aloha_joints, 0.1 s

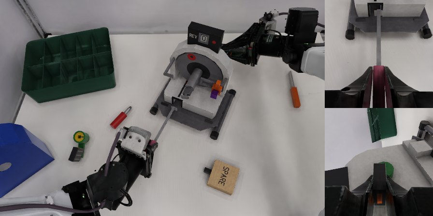R joints 2 122 86 5 -60 62, 490 -123 180, 40 88 -26, -10 -24 -97, 16. L joints -60 74 12 46 -33 -11, 233 76 103, 87 -43 -24, -43 -90 4, 16. Camera -3 6 703, 50 7 -86, 4 -100 -5
[-1.048, 1.299, 0.201, 0.794, -0.578, -0.196, 0.18, 0.042, 2.130, 1.496, 0.085, -1.041, 1.088, 0.19]

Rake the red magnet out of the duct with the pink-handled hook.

[-1.033, 1.318, 0.216, 0.869, -0.580, -0.195, 0.00, 0.042, 2.130, 1.496, 0.085, -1.041, 1.088, 0.04]
